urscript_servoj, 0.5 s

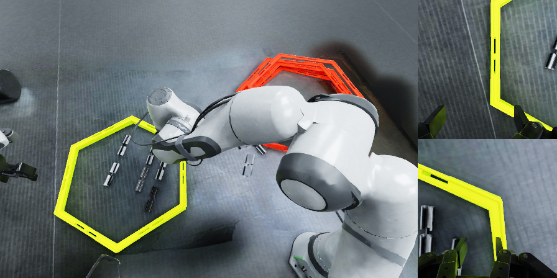R joints 26 30 7 -108 -6 138 59, 542 34 74, 2 0 -100, -41 -91 0, 43. L joints 31 11 -10 -115 3 126 37, 545 532 206, 0 0 -100, -30 -95 0, 88. Camera 122 43 925, 43 -16 -89, -35 -94 0
servoj([0.4469, 0.5290, 0.1250, -1.8808, -0.1038, 2.4142, 1.0370]) # right
rq_move(132) # right
servoj([0.5490, 0.1944, -0.1724, -2.0069, 0.0499, 2.1953, 0.6459]) # left
rq_move(1) # left

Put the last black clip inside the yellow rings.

servoj([0.3159, 0.3738, 0.1493, -2.1189, -0.0814, 2.4847, 0.7365]) # right
rq_move(135) # right
rq_move(0) # left
